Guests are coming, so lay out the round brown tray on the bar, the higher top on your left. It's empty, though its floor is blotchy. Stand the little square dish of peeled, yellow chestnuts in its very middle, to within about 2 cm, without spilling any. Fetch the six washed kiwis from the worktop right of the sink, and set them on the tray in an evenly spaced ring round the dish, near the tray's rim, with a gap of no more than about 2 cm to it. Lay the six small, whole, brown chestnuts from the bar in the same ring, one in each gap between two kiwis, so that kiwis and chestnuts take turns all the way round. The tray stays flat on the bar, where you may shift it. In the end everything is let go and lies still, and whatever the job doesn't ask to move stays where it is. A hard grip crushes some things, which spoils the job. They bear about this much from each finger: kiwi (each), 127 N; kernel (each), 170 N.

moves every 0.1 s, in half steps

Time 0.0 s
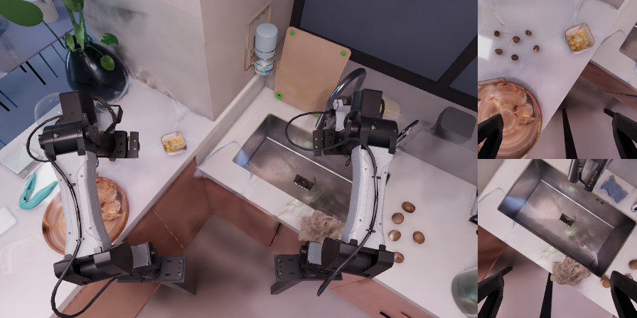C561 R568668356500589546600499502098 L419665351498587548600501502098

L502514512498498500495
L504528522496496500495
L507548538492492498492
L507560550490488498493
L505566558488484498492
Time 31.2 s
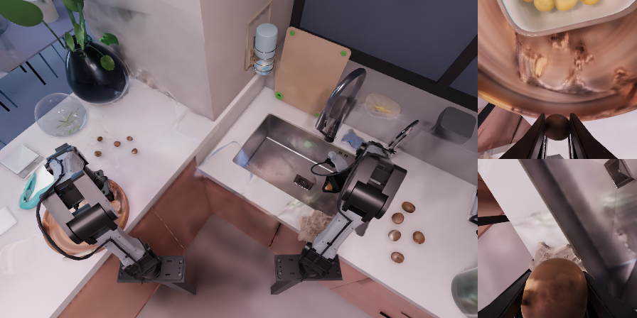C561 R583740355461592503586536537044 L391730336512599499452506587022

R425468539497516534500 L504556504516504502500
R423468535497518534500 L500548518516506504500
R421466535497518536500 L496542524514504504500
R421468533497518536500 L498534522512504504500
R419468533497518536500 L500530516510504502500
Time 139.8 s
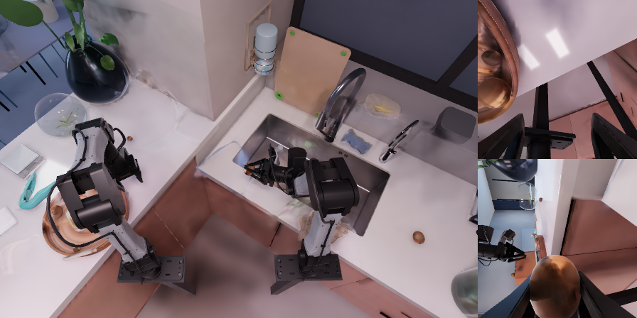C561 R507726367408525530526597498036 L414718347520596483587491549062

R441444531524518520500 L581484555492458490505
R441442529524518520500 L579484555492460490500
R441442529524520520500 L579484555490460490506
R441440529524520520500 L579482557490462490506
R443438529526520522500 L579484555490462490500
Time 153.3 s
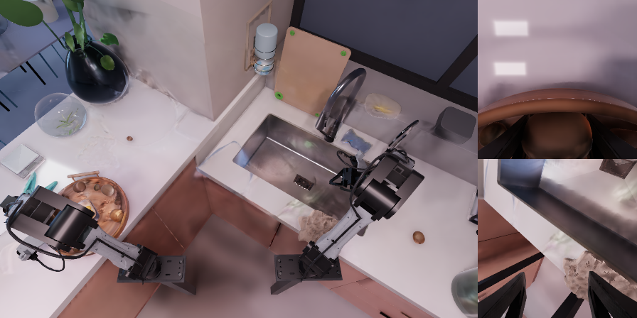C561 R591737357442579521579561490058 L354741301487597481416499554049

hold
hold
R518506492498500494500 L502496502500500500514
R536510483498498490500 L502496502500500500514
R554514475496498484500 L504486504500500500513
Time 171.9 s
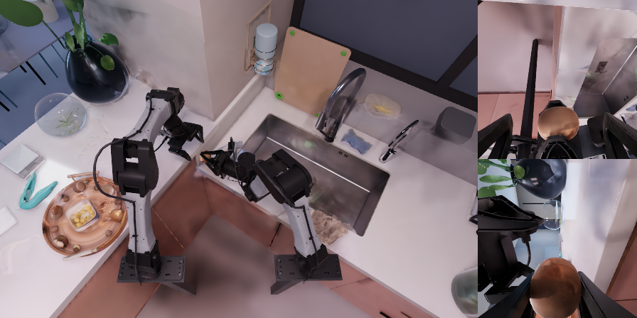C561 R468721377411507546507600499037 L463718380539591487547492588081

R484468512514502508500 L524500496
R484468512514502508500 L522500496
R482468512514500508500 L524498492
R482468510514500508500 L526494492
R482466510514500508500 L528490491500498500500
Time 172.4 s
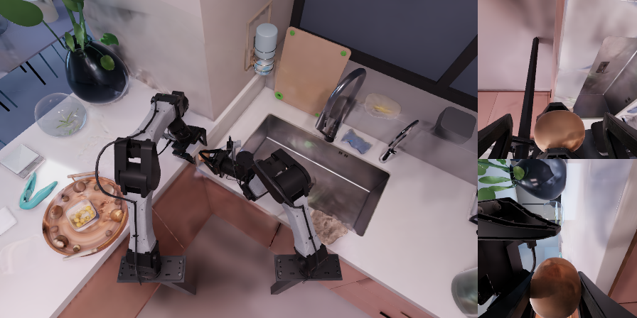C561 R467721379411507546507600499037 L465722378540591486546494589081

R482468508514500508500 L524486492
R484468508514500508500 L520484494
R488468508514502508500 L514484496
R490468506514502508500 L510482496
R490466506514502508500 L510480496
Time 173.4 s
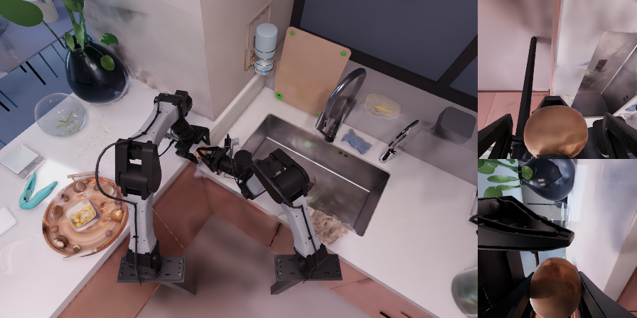C561 R465717380411502546504600504037 L468720378540591488545492589081

R500494500
hold
hold
hold
hold
R500502500498500500490 L500502498498500500460
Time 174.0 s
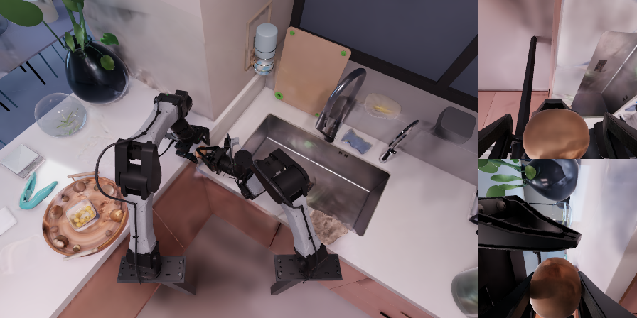C561 R465717380411501546504600505037 L468720378540591488544493589073

L500502498500500500460
L500502500500500500460
L500502500500500500460
L500502500500500500460
L500502500500500500460
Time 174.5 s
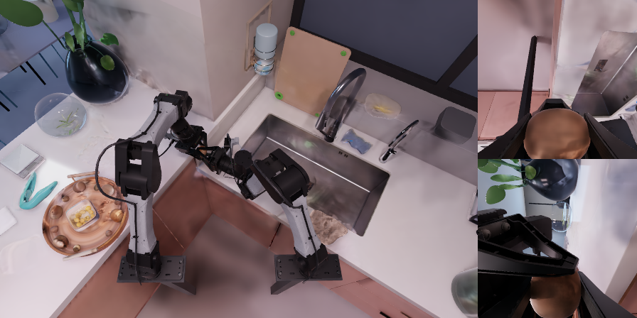C561 R465717380411501546504600505037 L468720378540591487544493589046

L500502500500500500460
R500502500498500500519
R502502500498500500519
R518502496498500500514 L486500504
R536502491 L472496509
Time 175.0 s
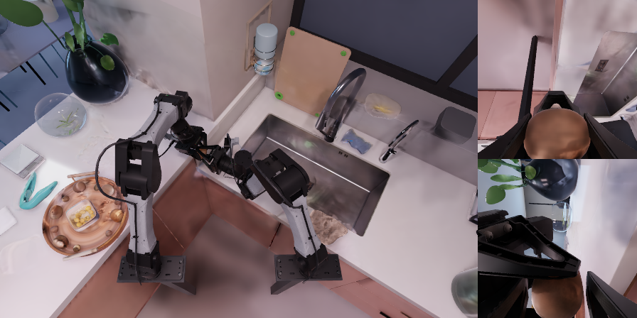C561 R465717379411501546504600505054 L468720377540591487544493589046

R562500485 L448494513
R580496483498500498500 L430492517504502500490
R590484482496500488500 L410488520506506500490
R590478478494498480500 L404490518508510502490
R584476474491496472500 L404494504506516506490
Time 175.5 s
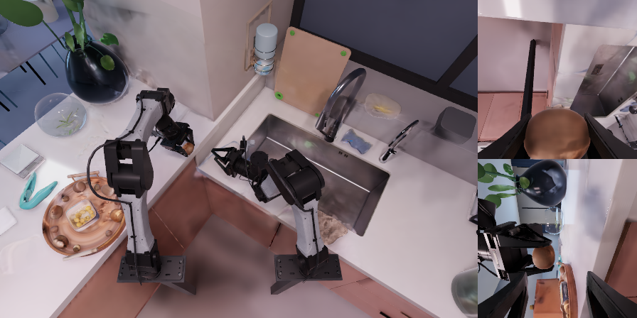C561 R479718378413507549508600500055 L456718380541591490543491590046

R581492471485496462500 L404500494506518508490
R583518466477496456500 L404502482504520510490
R585536460469496453500 L404502474506522510490
R579548459469496457500 L407500460504522512490
R571552455469496463500 L411496448504524512490
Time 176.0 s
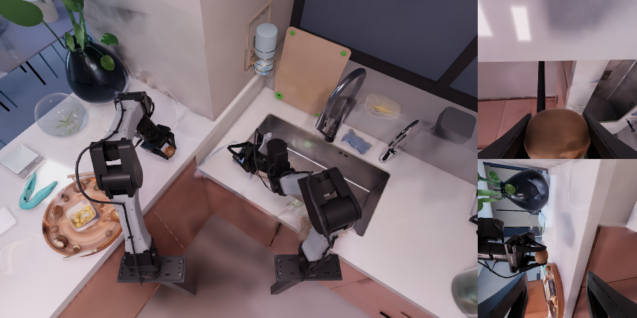C561 R496712376418529550530595494055 L438719376537592488550491586046

R555548459473494470500 L415488440506524512490
R545536463480494478500 L419484437508524512490
R527524469486494486500 L423488431506524512490
R516510478492494492500 L427492429506526514490
R508502484496494496500 L431496427506526514490
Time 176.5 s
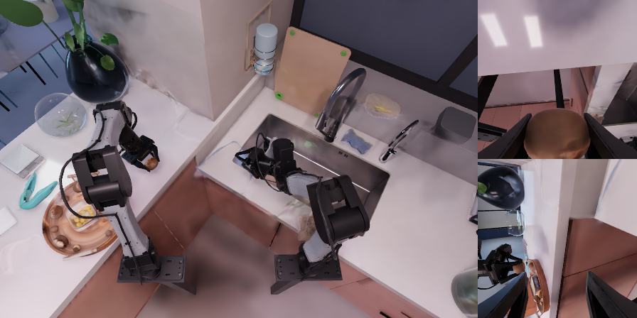C561 R502718372422543546540590484055 L425718362532594486559492580046

R506496488 L433498427508526514490
R506490492 L431498431508526514490
R504488492 L431498433510526514490
R504488494 L431498433510528514490
R500492496 L431500431510528514490
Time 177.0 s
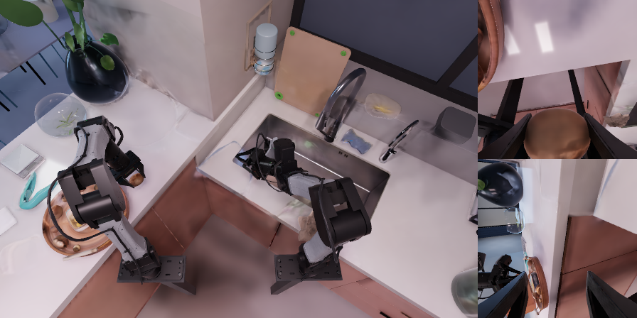C561 R503717371422543544541590485055 L415718347527595485567492574046

L431498431510528514490
L431500431508528516490
L431500431508528516490
L431500431508528516490
L429502429508528514490
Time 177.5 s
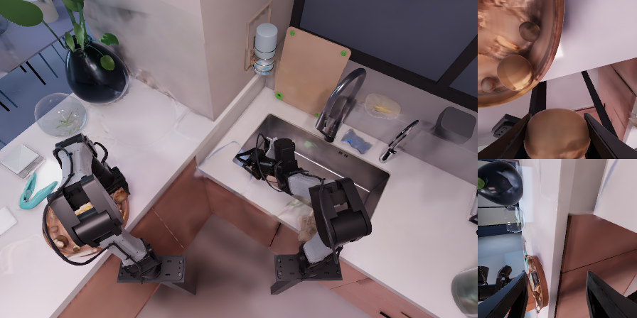C561 R503717371421544544541590485055 L404718333521597487575493566046

L429502429506528514490
L431502429506528514490
L433504429504528514490
L435506427504528514490
L433510427504528514490
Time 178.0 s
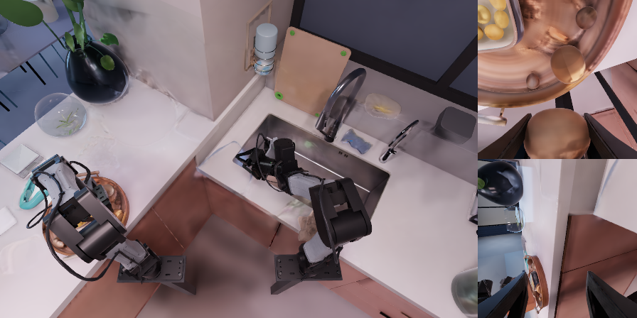C561 R503717371421543544541590485055 L394720318516598489581494559046

L435516427504526514490
L435522429504526514490
L441536435502526512490
L443548441502524512490
L457562461502522512490
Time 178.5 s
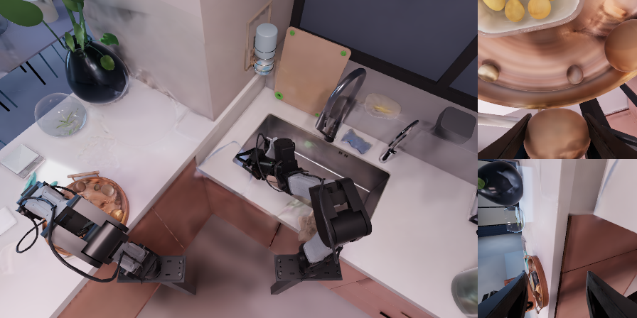C561 R503717371421543544541590485055 L387725305513599490585494553046

L466572475502518512490
L472568489500514510490
L472562495500510510490
L472548497500506510490
L474538494500504510490
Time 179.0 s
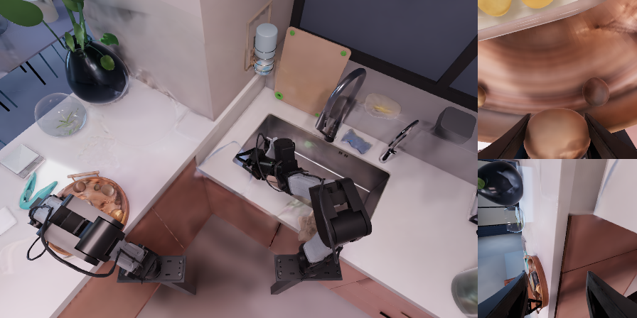C561 R503717371421543544541590485055 L386738302510599491588495548046

L476524494498502508490
L478514494498502506490
L482508494
L484506494
L486506492
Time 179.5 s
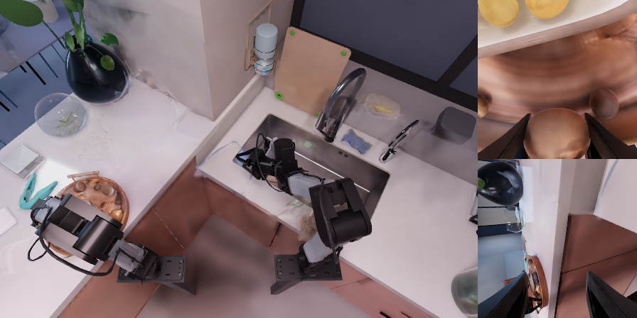C561 R503717371421543544541590485055 L384740302508599492588497548046

L488506492
L490504494498502502515
L492500496498502502515
L494490500498502502514
L494480502
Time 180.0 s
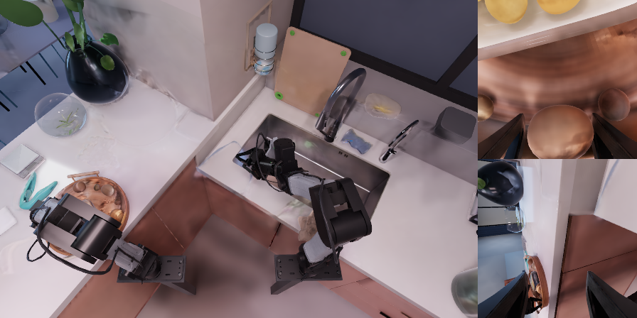C561 R503717371421543544541590485055 L383740301508599490588498547059

L494462506
L494448508
L494428506
L496414500
L488410484504500500500
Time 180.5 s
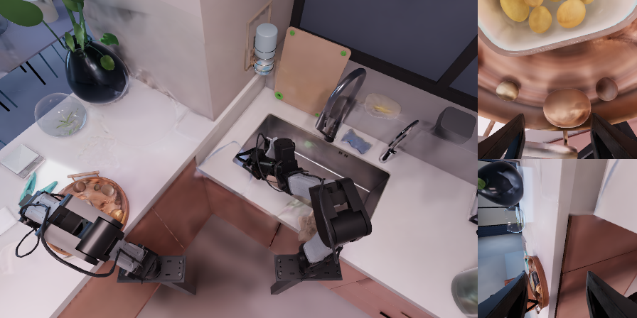C561 R503717371421543544541590485055 L380731302506599490588499547059

L483414468506502500500
L479430448506502498500
L475440442506506498500
L471450441508508500500
L467456441510510502500
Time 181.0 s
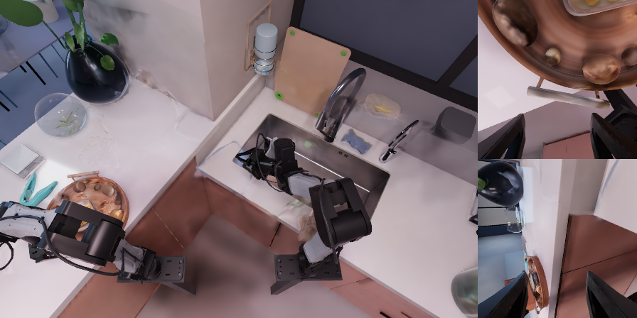C561 R503717371421543544541590485055 L372719290504600493587500549059

L463466441512512502500
L463474447512512500500
L473484468510512498500
L478486478510512498500
L482486482510510500500
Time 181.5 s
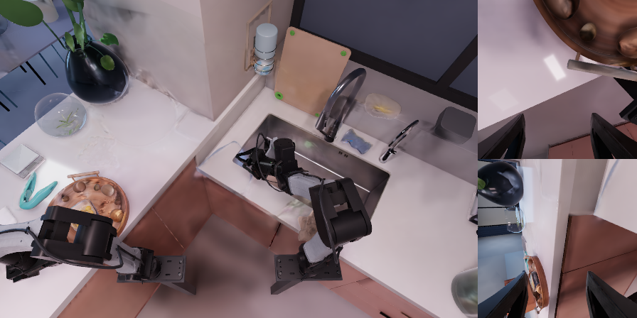C561 R503717371421543544541590485055 L365716279503600495589500546059

L478484482512508502500
L482486482510506502500
L488488494510506500500
L490490500508504500500
L490490500508504500500
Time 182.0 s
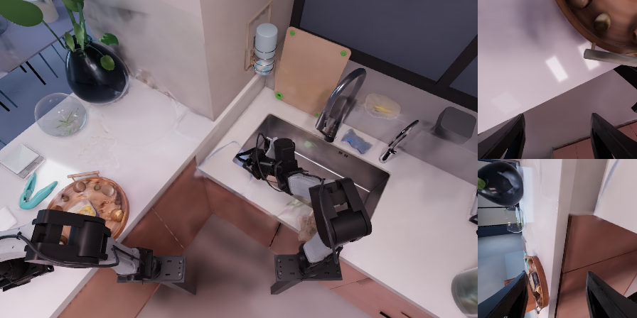C561 R503717371421543544541590485055 L362715274502600497590500544059

L490490498508502500500
L490490496508502500500
L490490498508500500500
L490490498508502500500
L492490504508500500500
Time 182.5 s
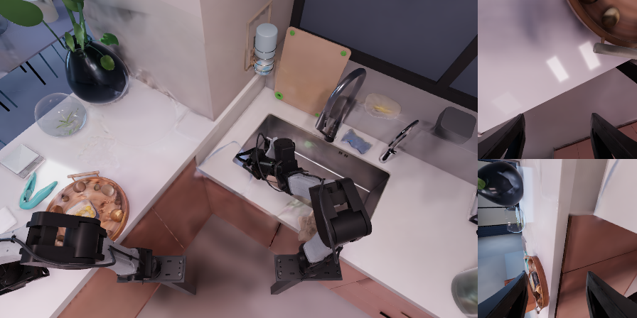C561 R503717371421543544541590485055 L360714271502600498590499544059

L496492508508500500500
L498494512508500500500
L500494512508500500500
L498494510508500500500
L500494510508500500500
L498494510
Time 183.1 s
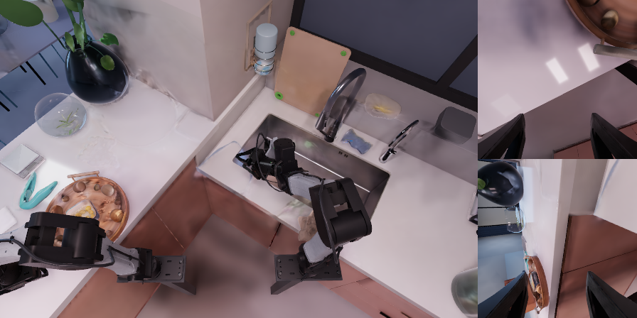C561 R503717371421543544541590485055 L360714272502600500590498544059

L500496508
L500498504
hold
hold
hold
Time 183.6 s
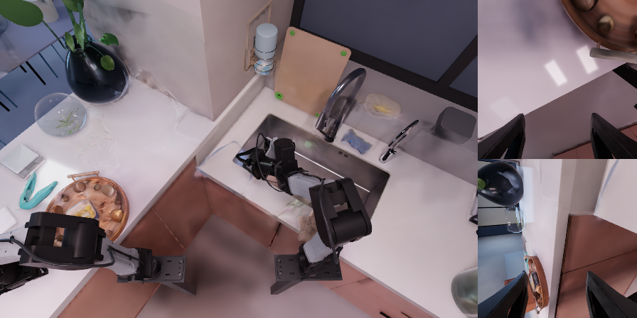C561 R503717371421543544541590485055 L360713272502600502590497544059

hold
hold
hold
hold
hold
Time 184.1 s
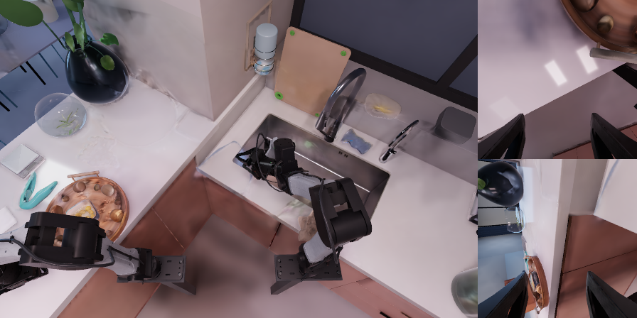C561 R503717371421543544541590485055 L360713272502600502590497544059

hold
hold
hold
hold
hold
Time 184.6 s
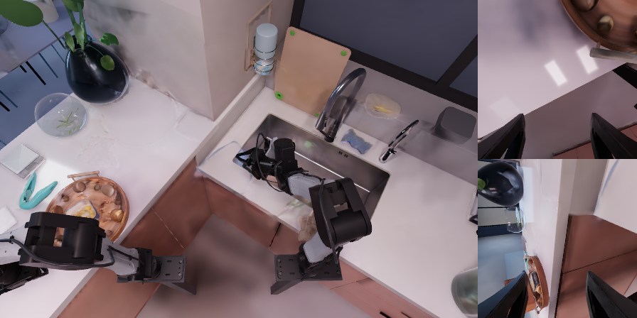C561 R503717371421543544541590485055 L360713272502600502590497544059

done
